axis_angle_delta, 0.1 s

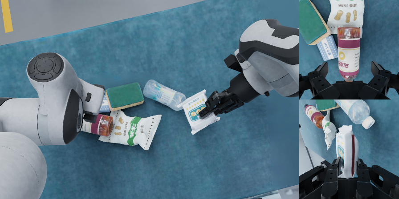R 332 -228 136, -13 72 -68, -11 -69 -71, 27. L 448 113 118, 0 0 -100, -85 52 -1, 85. Camera 140 8 1010, 31 -10 -95, -31 -95 0

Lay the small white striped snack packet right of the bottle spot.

right position: -4.2 -0.6 -1.6; rotation: 0.80 -0.48 0.36 17.1; gripper: 0.0
left position: 0.2 -0.1 -0.4; rotation: 0.31 0.09 -0.95 1.1
